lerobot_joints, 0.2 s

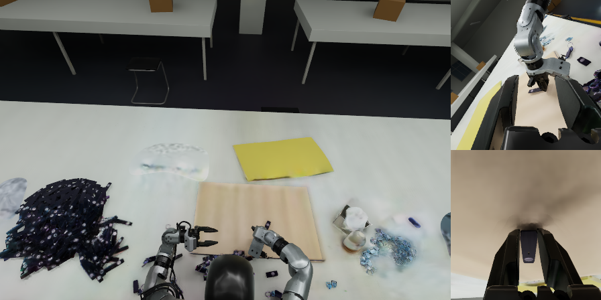R joints -84 -39 82 28 -36 -14 61, 368 -130 21, 33 -16 -93, 43 90 -1, 17. L joints -42 46 -21 27 -40 -48 -77, 284 72 177, 6 -100 0, -74 -5 -67, 37. Camera -101 22 1073, 68 4 -73, 8 -100 2
{"right_j1.pos": -84.5, "right_j2.pos": -38.9, "right_j3.pos": 82.0, "right_j4.pos": 27.5, "right_j5.pos": -35.6, "right_j6.pos": -13.9, "right_j7.pos": 60.7, "right_grip.pos": 21, "left_j1.pos": -42.1, "left_j2.pos": 45.5, "left_j3.pos": -21.1, "left_j4.pos": 26.9, "left_j5.pos": -40.3, "left_j6.pos": -48.1, "left_j7.pos": -77.3, "left_grip.pos": 46}

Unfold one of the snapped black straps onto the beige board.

{"right_j1.pos": -84.4, "right_j2.pos": -39.1, "right_j3.pos": 82.1, "right_j4.pos": 27.5, "right_j5.pos": -35.6, "right_j6.pos": -14.0, "right_j7.pos": 60.6, "right_grip.pos": 34, "left_j1.pos": -42.1, "left_j2.pos": 45.5, "left_j3.pos": -21.1, "left_j4.pos": 26.9, "left_j5.pos": -40.3, "left_j6.pos": -48.1, "left_j7.pos": -77.3, "left_grip.pos": 47}
